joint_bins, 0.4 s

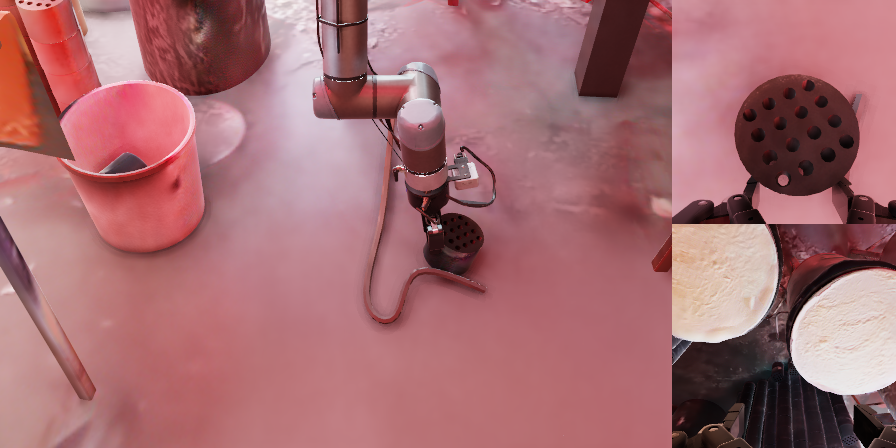R joints 44 -126 111 -95 -71 -41, 373 -379 1159, 46 -1 -89, 3 100 0, 87. L joints 274 27 47 -163 -82 -276, -566 91 78, 2 -14 -99, -99 -17 0, 63. Camera -1491 173 1205, 64 7 -76, 9 -100 -2

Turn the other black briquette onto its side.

128 128 128 128 128 128 255 135 121 136 126 128 135 181
